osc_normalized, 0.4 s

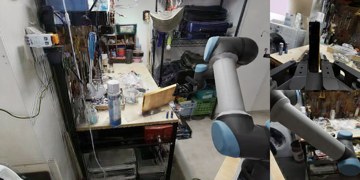R 553 -233 75, 25 97 0, 94 -24 23, 18. Camera 72 615 560, 64 -63 -44, -71 -71 -1

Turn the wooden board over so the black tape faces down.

[-0.003, 0.001, -0.032, -0.121, -0.438, -0.013, 1.00]
